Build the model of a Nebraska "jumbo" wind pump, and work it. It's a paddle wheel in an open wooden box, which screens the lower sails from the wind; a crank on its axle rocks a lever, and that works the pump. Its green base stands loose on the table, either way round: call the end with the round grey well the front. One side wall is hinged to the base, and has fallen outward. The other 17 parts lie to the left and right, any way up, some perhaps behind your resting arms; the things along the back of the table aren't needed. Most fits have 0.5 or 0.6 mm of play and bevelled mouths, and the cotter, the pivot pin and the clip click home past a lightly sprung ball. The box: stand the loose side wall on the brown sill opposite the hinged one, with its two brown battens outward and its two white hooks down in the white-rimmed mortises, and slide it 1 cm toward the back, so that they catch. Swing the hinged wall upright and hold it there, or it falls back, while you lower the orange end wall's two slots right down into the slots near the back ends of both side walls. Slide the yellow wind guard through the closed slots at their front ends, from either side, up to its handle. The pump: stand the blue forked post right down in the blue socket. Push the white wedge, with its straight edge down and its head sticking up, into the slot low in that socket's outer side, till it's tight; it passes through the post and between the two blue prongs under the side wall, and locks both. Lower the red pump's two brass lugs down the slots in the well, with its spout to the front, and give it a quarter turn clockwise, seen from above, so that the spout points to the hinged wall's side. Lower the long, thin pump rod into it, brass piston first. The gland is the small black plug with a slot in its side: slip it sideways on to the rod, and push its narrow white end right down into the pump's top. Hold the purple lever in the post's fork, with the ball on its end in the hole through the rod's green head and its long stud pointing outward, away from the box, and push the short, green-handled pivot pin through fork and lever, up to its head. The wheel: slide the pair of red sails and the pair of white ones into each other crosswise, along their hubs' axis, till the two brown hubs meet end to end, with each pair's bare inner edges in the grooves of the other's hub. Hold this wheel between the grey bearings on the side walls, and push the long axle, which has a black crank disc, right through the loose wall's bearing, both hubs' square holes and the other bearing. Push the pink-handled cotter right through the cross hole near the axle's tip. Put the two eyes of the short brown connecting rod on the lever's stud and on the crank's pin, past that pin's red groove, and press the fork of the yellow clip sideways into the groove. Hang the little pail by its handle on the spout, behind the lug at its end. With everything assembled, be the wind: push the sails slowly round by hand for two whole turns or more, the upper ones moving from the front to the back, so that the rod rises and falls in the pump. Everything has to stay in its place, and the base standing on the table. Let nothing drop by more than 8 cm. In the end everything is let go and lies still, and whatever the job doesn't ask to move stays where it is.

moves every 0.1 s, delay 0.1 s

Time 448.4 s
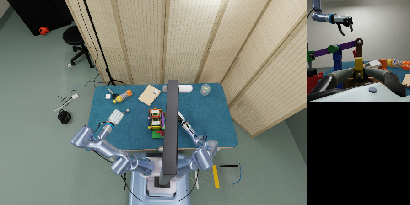C560 R530818397402478496496503600022e596778314 L430783377494595532549475583062e409695316

R518490496506500486500 L502520524497489495489
R519490496506500485500 L503523526496487494500
R514492497504500490500 L503518519496491495500
R514492497503500490500 L503519520496491496500
R514492496504499487500 L501522525497488496500
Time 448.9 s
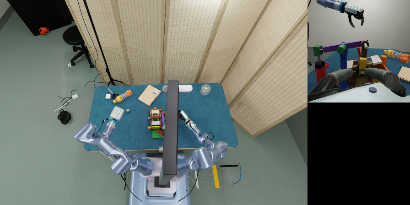C560 R537813395400501494494495600022e607771309 L429792387496596526531476592046e410702324

R514491497504499489500 L504521521497489495500
R514493497505500489500 L504522521496489495500
R515492496506500487500 L502524524496487495500
R514491497504500489500 L503520521497490495500
R514491497504499489500 L504522520497489495500
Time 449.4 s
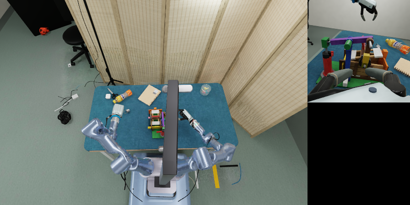C560 R543809393403523493490487599022e615764304 L429802399498598520508480598046e414710333

R515491495505499487500 L502525523496486495500
R513492497505500489500 L505522518496490495500
R514492497504500489500 L505522518497490495500
R515491495505499486500 L502526522496486495500
R513492497505500489500 L505522517497489496500
